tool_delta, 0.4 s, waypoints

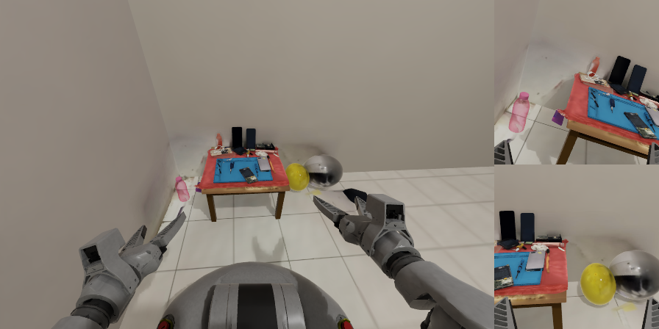R 279 401 365, 1 35 94, 100 1 -2, 119. L -249 439 308, -2 35 94, 94 -31 13, 119. Base. Camera 668, 0 59 81, 100 0 0

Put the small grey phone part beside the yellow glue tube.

R500500500 L500500500500500500499 B520496505
